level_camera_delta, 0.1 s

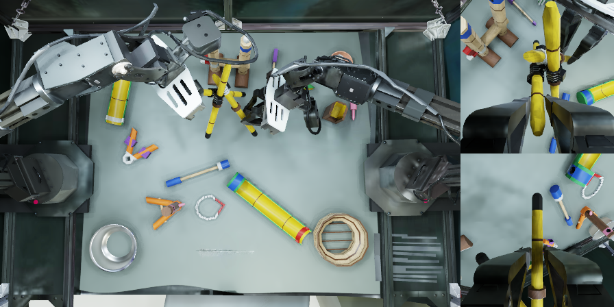R 38 706 137, -57 78 -27, -15 -42 -89, 13. L -66 589 166, 39 92 4, 55 -20 -81, 13. Camera 854, 0 100 7, 100 0 0

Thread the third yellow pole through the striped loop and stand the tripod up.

R493491506500500501487 L500500500500500500487
